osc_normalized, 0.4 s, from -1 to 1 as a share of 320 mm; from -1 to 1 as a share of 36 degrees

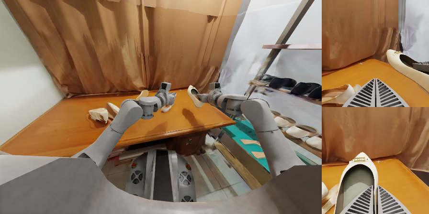R 430 -280 327, 94 9 -33, 8 -100 -4, 5. L 371 -75 356, 86 -47 -20, -48 -87 -1, 0. Base. Camera -238 26 635, 84 -1 -55, 1 -100 3

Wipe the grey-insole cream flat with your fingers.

[-0.365, -0.533, -0.189, 0.127, 0.012, -0.911, 1.00, 0.000, 0.000, 0.000, 0.000, 0.000, 0.000, 1.00, 0.000, 0.000, 0.000]
